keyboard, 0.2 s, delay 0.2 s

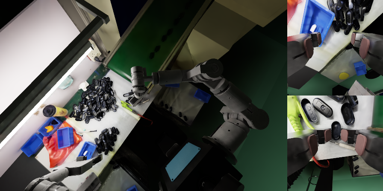R -36 1024 167, -3 100 4, 72 0 69, 29. L -362 924 -270, 6 100 -6, 100 -5 8, 102. Camera 1037, 1 98 21, 100 -1 0

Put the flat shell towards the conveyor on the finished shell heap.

R> r5 x3
